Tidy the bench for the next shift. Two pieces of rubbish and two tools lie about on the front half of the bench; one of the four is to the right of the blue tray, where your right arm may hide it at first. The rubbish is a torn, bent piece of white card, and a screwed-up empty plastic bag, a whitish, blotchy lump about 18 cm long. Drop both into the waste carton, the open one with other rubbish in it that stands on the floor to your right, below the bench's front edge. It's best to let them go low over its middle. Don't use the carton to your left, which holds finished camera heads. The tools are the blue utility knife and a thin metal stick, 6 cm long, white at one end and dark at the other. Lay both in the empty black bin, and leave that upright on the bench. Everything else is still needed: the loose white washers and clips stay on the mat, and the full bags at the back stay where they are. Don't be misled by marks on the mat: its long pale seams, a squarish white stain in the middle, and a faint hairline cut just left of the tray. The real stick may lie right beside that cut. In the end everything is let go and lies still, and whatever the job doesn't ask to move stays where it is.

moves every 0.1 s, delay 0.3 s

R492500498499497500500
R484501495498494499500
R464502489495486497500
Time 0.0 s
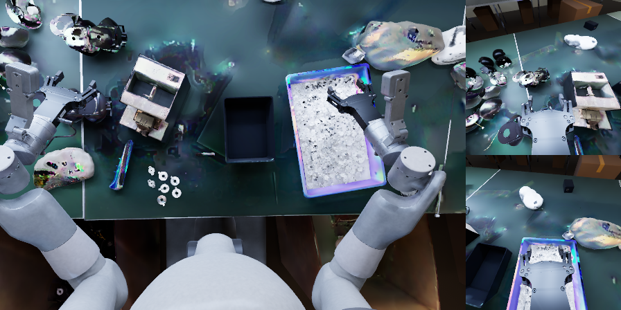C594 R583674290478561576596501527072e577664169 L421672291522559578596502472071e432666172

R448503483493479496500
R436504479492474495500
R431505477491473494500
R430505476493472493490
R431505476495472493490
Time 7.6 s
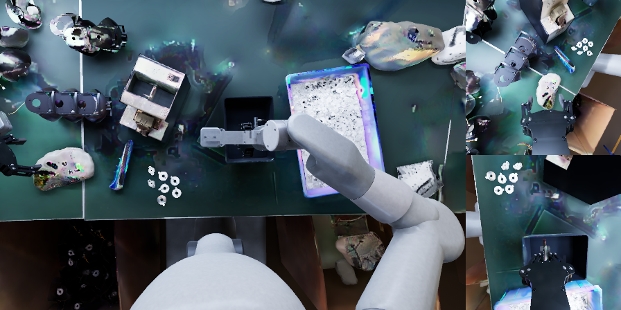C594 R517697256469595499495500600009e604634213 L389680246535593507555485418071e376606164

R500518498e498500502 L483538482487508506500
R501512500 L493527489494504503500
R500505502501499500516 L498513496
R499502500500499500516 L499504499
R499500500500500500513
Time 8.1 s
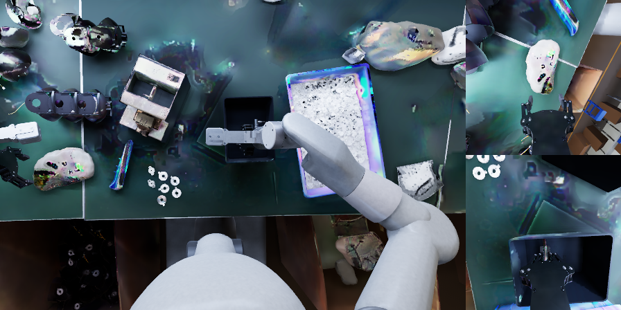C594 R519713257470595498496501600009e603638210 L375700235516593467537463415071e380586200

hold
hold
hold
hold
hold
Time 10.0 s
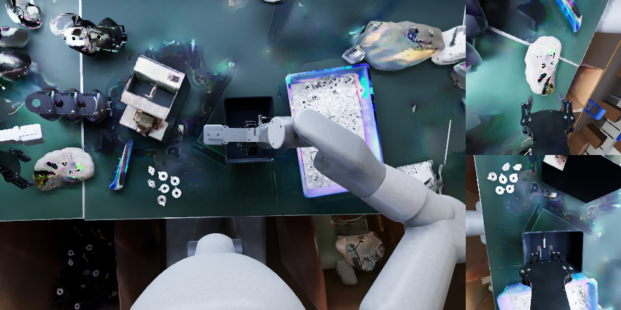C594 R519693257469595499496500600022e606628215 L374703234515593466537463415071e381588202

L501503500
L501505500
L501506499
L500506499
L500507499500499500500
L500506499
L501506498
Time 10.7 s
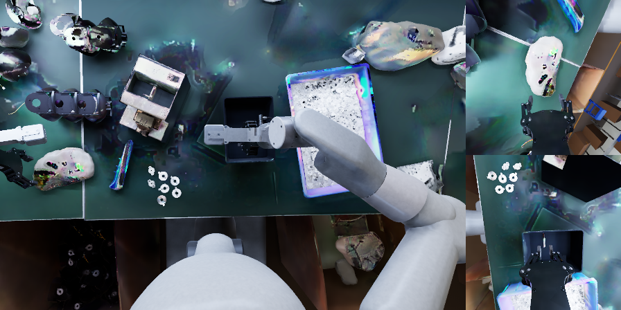C594 R519693257470595499496500600022e606628215 L374705234515593466537463415071e381589203

L501506499
L501506499
L500506499
L500506499
L500506499
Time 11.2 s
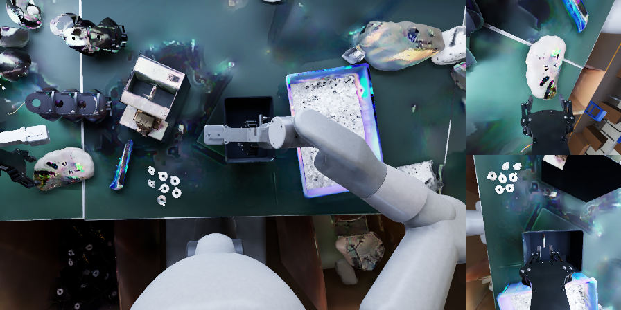C594 R519693257470595499496500600022e606628215 L375708233516593466537463415071e382590204

L501506499
L501506498
L500506498
L500505499
L500504499
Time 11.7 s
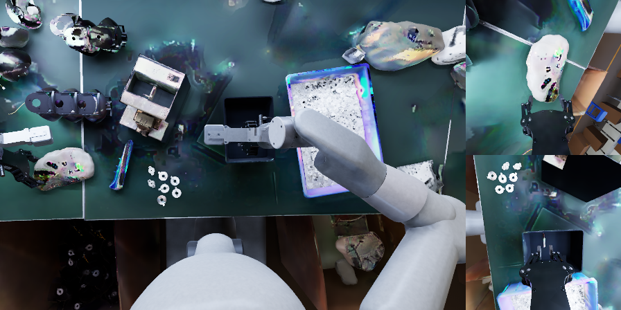C594 R519693257470595499496500600022e606628215 L375711233516593466537463415071e382592205

L500504499
L500504499
L501504499
L501504499
L500500500
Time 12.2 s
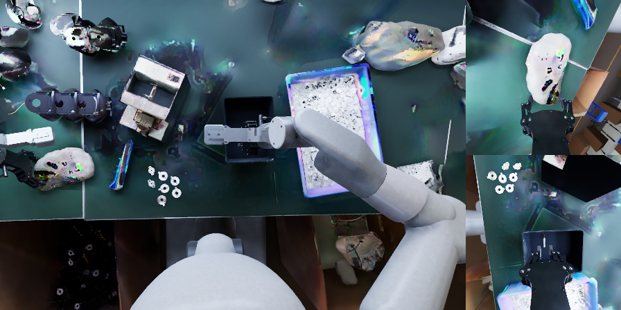C594 R519693257470595499496500600022e606628215 L375714233516593466537463415071e383593206

hold
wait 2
L501500498500500500460
L501500497500500500460
L501499496499500500460
L500500496499500500460
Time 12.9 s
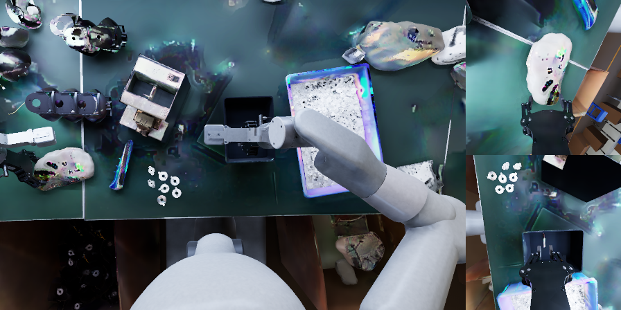C594 R519693257470595499496500600022e606628215 L375714233516593466537463415065e383593207

L499500497499500500460
L499500497499500500460
L499500497
L499500498
hold
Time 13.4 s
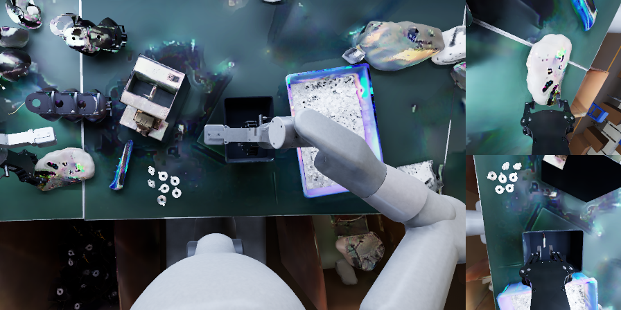C594 R519693257470595499496500600022e606628215 L376714233516593467537463415054e383593206

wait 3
L500494499
L500488499
R501498498500500502500 L506479502503499499490
R502496497500500505500e510493493 L512473503504499498490
R505491493500500511500e520492479 L537474505511497494490
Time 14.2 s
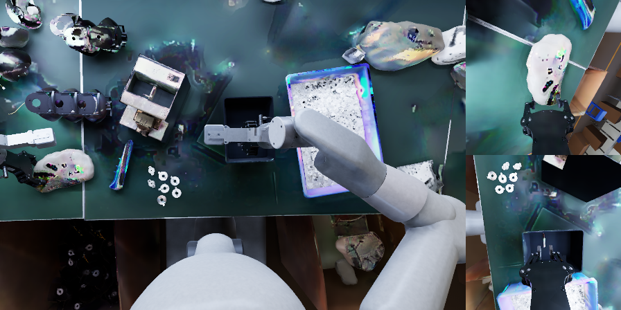C594 R519693257470595499496500600022e606628215 L375713232516593466537462415054e383593206

R510487490500500515500 L558477508518496491490
R513482485499503521500 L570481508521495489490
R513480481498505524500 L572483511522495488490
R513481480496509524511 L577485512522495485490
R510482479494512523511 L578484514523494484490
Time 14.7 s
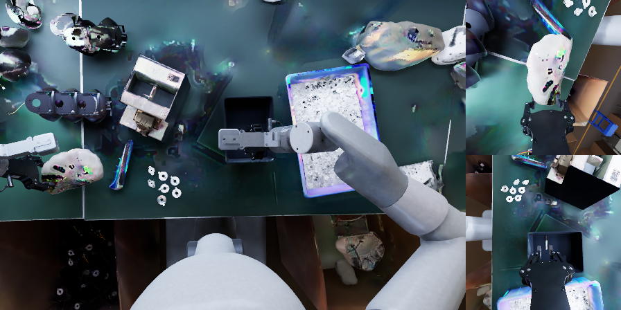C594 R520687254451587498495499600022e614625206 L390702232523596481539473412053e377591183

R508483480492515522519 L576486512522494484490
R506484481491517521513 L576489509520495483490
R505486483490519520520 L576489510518496483490
R505486483489519519514 L576489511516497483490
R503487484489519518521 L576488513515498483490e526538488
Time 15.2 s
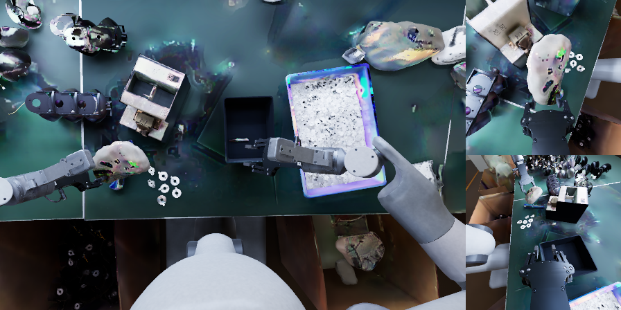C594 R522674246418557506513508599039e626614184 L427696237546587520544497410053e382617150

R500488485489519518514 L575488514514499484490e528541494
R491492489491515515511 L570487515512500485490
R484497494493512511500 L562487514511500487490
R483498499496507507500 L543490511508500492490
R486500501498502504500 L527494507504500495490
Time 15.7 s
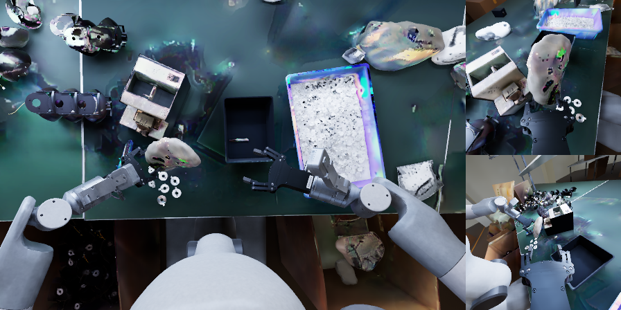C594 R522665240409528529538533586067e630600176 L464691243566563542548508413052e394633142

R492501502 L511496506502500498490
R497500502 L503498503
L500499502
hold
hold
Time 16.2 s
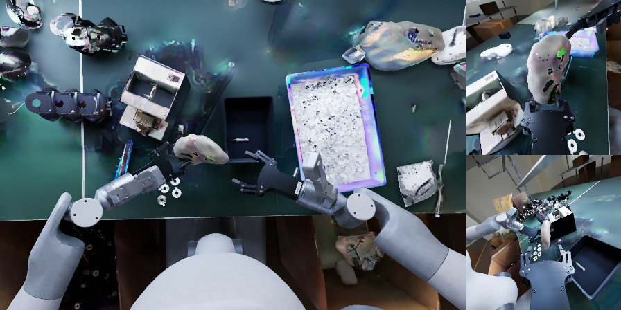C594 R516664240409522536542541581070e629605176 L481688246572551547549511413052e400642144

L499499502
L499499502
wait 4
R493502503
R486504505
R478504508
R475506510
R476504509
R479502507
R485501505
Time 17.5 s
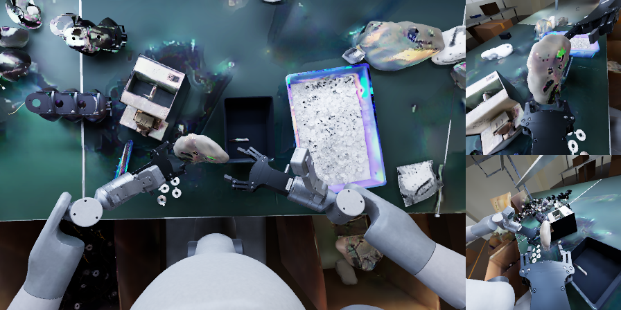C594 R510667242410523536542541581070e628613177 L481688246572551547549511413051e400642144

R490501503
R496501501499500501460
R498500500499500501460
R499500499500500500460
R499500499500500500460
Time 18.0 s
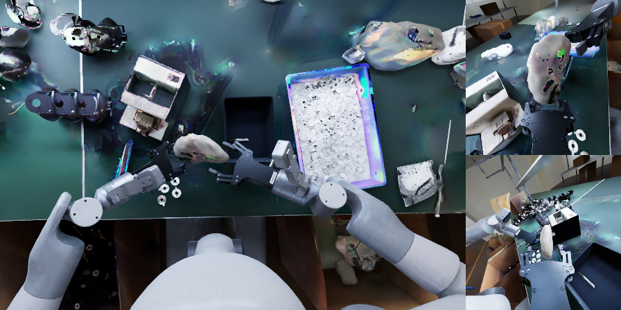C594 R503668245409522536542541581065e624623179 L480688246572551547549511413051e400642144

R499500498499499501472
R499500497499499501481
R499499497500499500481
R499499498500500500481
R499499498
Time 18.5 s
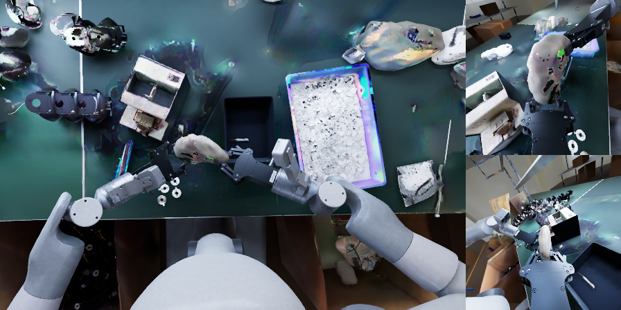C594 R503668246409522536542541581020e624623179 L481688246572551547549511413051e400642144

R499499498
R499500498
hold
hold
hold
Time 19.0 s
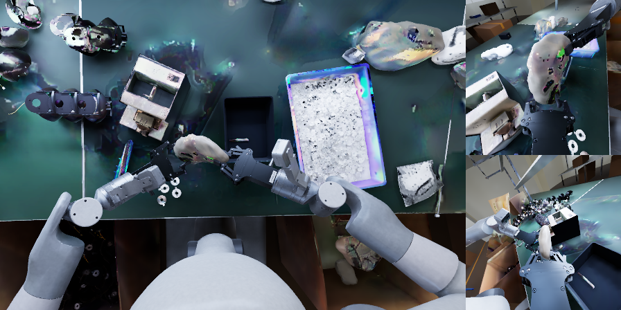C594 R503668246410522537543541581020e624623179 L481688246572551547549511413051e400642144

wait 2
L500500500500500500521
L500500500500500500521
L500500500500500500519
R501500502 L500500500500500500505
R506504505 L496497496
R510507508 L491494493
R521511505499499499490 L481489487501503501500
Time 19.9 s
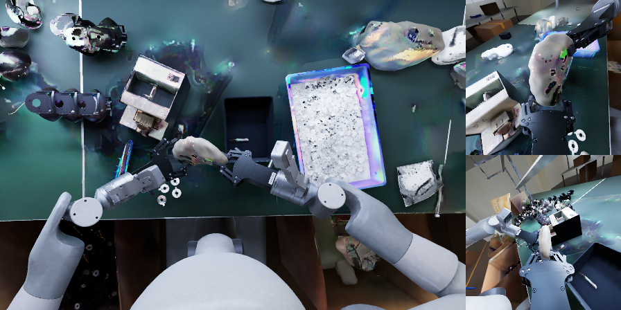C594 R502668245409522536542542581020e624623179 L480688246572551547549511414070e400642144

R529512502498498497490 L474485482502505503500
R544514485495496493490 L473496486507515511500
R552512468492494491490 L478507490511524517500
R559513457491493489490 L480514498513528520500
R560512453491492489490 L483514500513529520500
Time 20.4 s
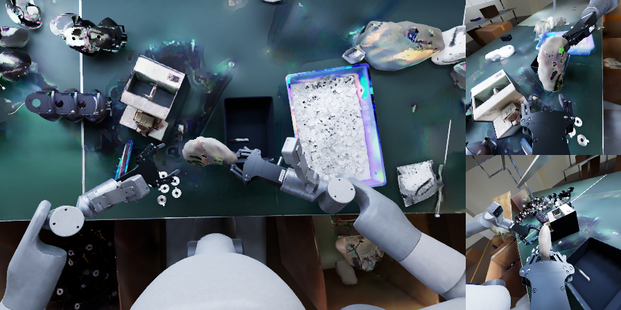C594 R510671244408523532539544581020e626617178 L472683242573552545543516411070e395634141

R562513453490492487490 L483515500513530521500
R564513455491492486490 L482514499513530521500
R566513459492492486490 L481513499513530520500e491494527
R568514461493492485490 L480512498512530520500e495497523
R569514464494493484490e486458508 L479510498512530520500
